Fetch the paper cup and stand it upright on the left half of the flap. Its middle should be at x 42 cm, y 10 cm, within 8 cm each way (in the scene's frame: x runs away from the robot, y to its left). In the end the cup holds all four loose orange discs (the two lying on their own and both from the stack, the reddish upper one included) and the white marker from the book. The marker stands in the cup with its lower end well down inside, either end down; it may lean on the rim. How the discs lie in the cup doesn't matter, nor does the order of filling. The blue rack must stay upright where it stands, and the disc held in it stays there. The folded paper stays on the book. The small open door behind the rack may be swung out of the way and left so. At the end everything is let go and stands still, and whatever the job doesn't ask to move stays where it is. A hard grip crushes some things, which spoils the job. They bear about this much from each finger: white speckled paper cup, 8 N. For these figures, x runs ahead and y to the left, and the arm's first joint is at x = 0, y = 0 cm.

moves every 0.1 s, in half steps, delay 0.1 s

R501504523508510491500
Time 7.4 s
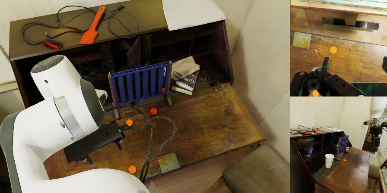C554 R473663311522596483412512454088e513573219

R504506545516522480500
R502510568525530474500
R499510581529534469500
R492510588531534469500
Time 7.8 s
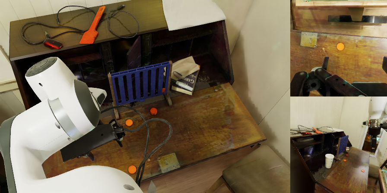C554 R474664316528595489409523465088e510572221

R488508592533534471500
R481510594536534473500
R477510596539534476500
R469514597542532479500
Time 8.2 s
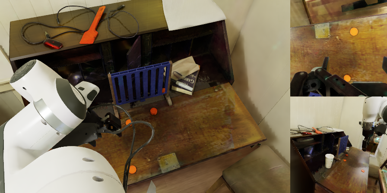C554 R473666328541591500410540486088e503569229

R464514598543530483500
R457518596546528486500
R452518595546526488500
R445522594548524490500
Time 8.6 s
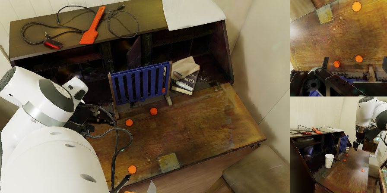C554 R469669341550585514414550509088e496567238

R440524591549522494500
R452518570535516497500
R447522566534514502500
R442522569538514503500
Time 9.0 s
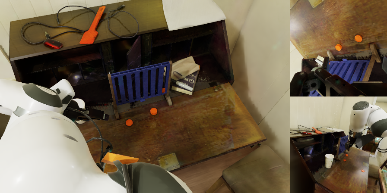C554 R462672351556578528418549528088e492567249

R450516560533510503500
R441524557533510506500
R434526562537508507500
R441524554531508507500
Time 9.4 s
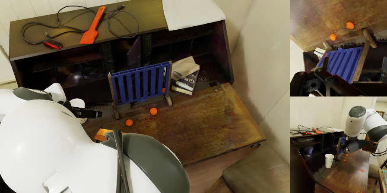C554 R454675360557571541419541542088e489568259

R432530552531506510500
R427532552534506513500
R432528546533506512500
R425532542533504512500
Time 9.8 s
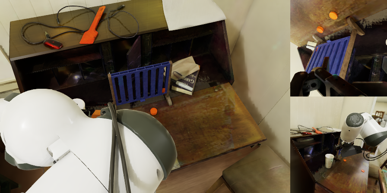C554 R446679366555566551418530549088e487569268

R425532539532504513500
R426530535532502513500
R449520526522504509500
R455518521517502508500
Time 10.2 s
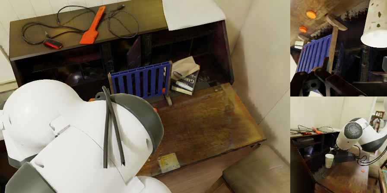C554 R436684370550561561416516552088e485572277

R460512520516502507500
R462510520516502507500
R465510517514502505500
R471510517513502504500
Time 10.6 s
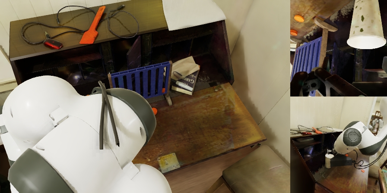C554 R430687372547559566416508553088e483575282

R475508515511502502500
R478506515511502502500
R481504515510500504500
R481504515510500504500
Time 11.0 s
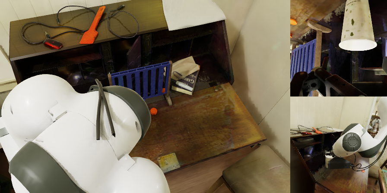C554 R426689373545557569415502553088e481577285

R484502515509502503500
R488500513506502500500
R492498512
R496498510
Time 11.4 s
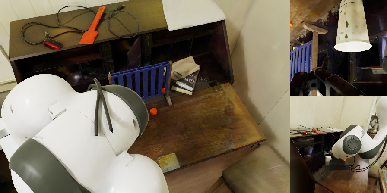C554 R424689373544556570415500553088e480577286

R497496509
R497496509
R496496507
R497498506
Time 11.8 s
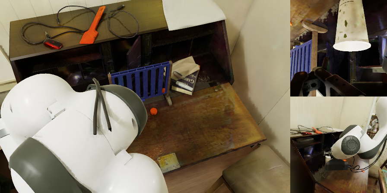C554 R424689374545555571415500553088e480578287

hold
hold
hold
hold
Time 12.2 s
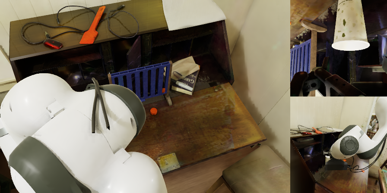C554 R424689375545554571416500554088e479579288

hold
R501530499
R501560499
R503578497
R507592504
R510592512
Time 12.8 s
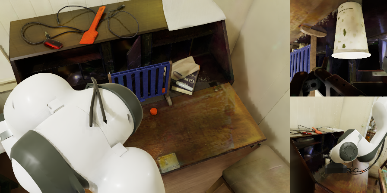C554 R424696375545554571415500553088e477581291

R511582518
R505556515
R506540520
R506528522
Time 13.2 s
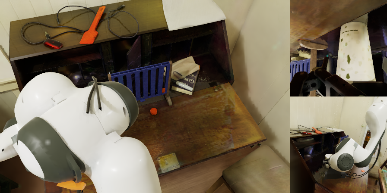C554 R427708377545554571416501554088e475587298

R509522525
R509520522
R506520520
R505518515
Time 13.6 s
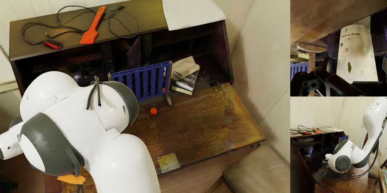C554 R429711380546553571416501554088e475589300

R503518514
R502518513497498506500
R502520513497498506500
R502518510497498506500
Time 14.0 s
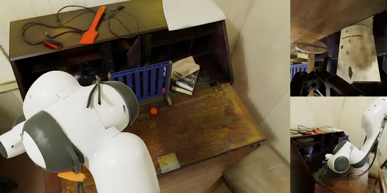C554 R430712383547552572416501554088e475590302

R499514507496498504500
R497512503495498506500
R496508502495498506500
R494508500495498506500
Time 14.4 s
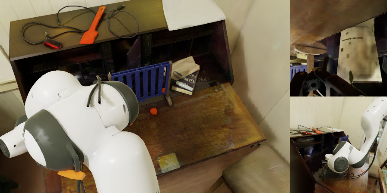C554 R431713384547552572416501554088e475591302

R497508500496498504500
R499506501
hold
hold
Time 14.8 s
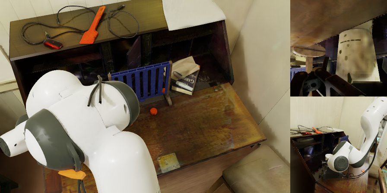C554 R430714384545554571416500554088e475591303

hold
hold
hold
hold
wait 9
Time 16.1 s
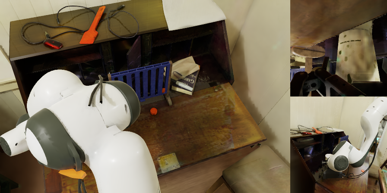C554 R430714384545554571415500553088e475591303

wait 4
R501498499500500500480
R501498499500500500480
R501498499500500500482
R501498499500500500492
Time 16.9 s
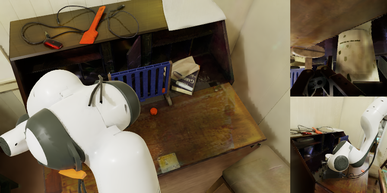C554 R430714384545554571415500553067e475591303

hold
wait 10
R501480499
R501462499
R501440499
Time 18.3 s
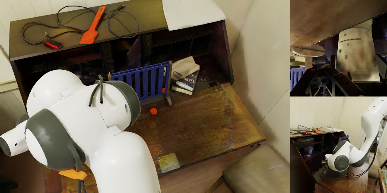C554 R430713384544554572415500553067e476589301

R503426494
R510432469
R516442444499504501500
R523466420
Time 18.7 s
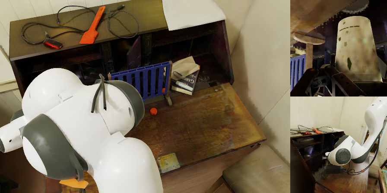C554 R430704383545553572415500553067e478585297

R526484404
R527494410499504501500
R528498408500506503500
R527498410502508504500
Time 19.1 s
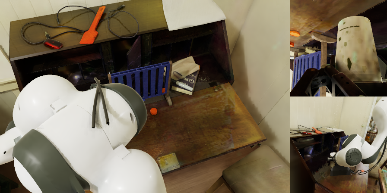C554 R434701371546554570416502554067e479579289

R521496419502506504500
R520502414503506506500
R518508419503506506500
R516514424503506506500
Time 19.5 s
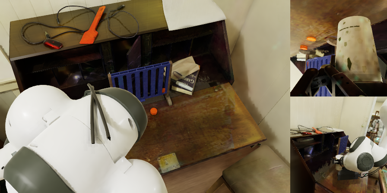C554 R438703357548554569417502556067e480576283

R508510447504504504500
R503516467504504504500
R498522482503504503500
R497528489502504504500
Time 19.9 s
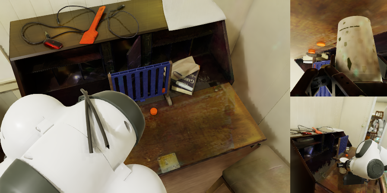C554 R440705350548554569417501556067e479575280

R493530493502504504500
R490532496
R489532498
R487532499
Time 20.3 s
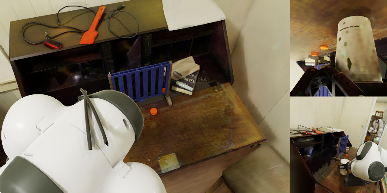C554 R441708348548555568418501557067e479576281

R487530502
R487530502
R487524505
R487518505
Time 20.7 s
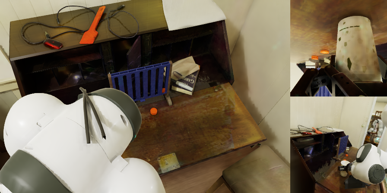C554 R442711347548556568418501557067e478577283

R486512506504502501500
R486508509504502501500
R486508509504502501500
R486508509506502503500
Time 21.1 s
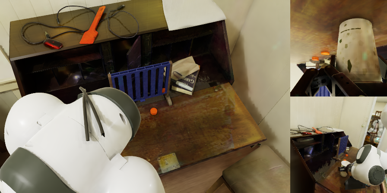C554 R442712347548556568418501557067e477577284

R485508508
R486506506
R490504505
R496502504
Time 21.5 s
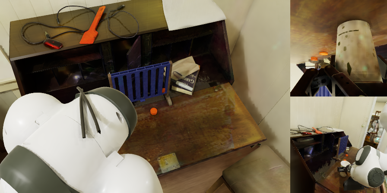C554 R440713348548554569418499557067e476579285

hold
hold
hold
hold
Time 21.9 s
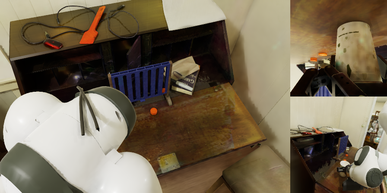C554 R440713348548555569418499558067e476579286

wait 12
R501498499500500500520
R501498499500500500520
R501498499499500499518
R501500499499500499509
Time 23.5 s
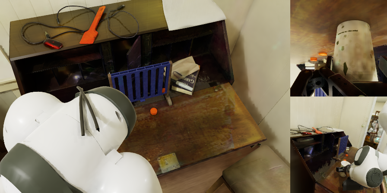C554 R440713348548554569418499558083e476579286

hold
hold
hold
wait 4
R480474468
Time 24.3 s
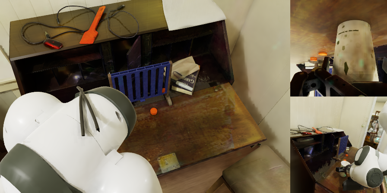C554 R440713348548554569418499557088e476579285

R457450438
R451412430490500507500
R451384435481500515500
R475372466474496522500
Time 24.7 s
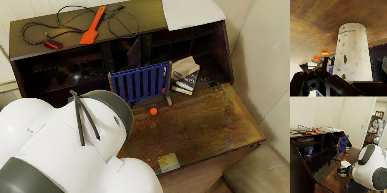C554 R433706338548560564419502559088e479575276

R497370489468492528500
R536390520470482527500
R561412537474476525500
R561444535484478518500
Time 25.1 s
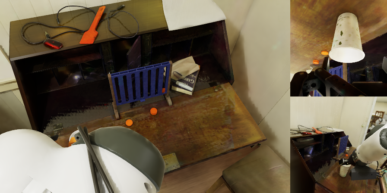C554 R433689338536576554415502553088e489568254

R566464537484476515500
R566478537482474513500
R559486536483476512500
R564488543483474512500
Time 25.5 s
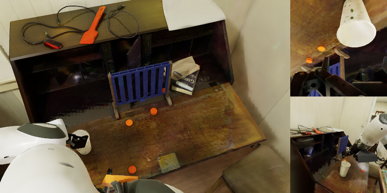C554 R443684345525583551409501542088e496567242

R565490547482472511500
R564492546483472509500
R565496550485470508500
R565500550483470506500
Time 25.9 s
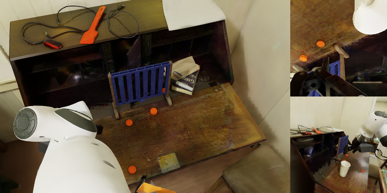C554 R453683353515587546404501529088e501567240

R563504547483470506500
R563512547482470505500
R561522549482470505500
R558530552480470504500
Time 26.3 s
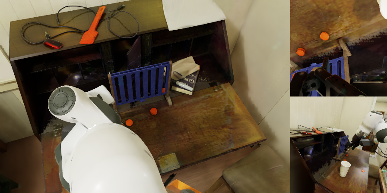C554 R463682359507591542401501515088e505566242

R556544555482472502500
R553556560483472501500
R552564565483474501500
R548578563484476499500
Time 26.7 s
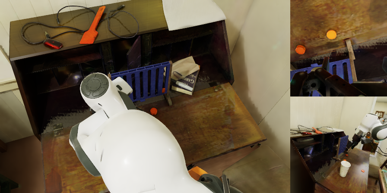C554 R473686364499594534400499500088e508566249

R542588561486480498500
R539596558487482496500
R532604551491486495500
R527608547493488493500
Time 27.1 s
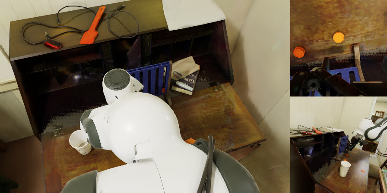C554 R480696370495596528401498489088e505567261

R524606542494492495500
R518584536496494493500
R514574532497496494500
R507564528
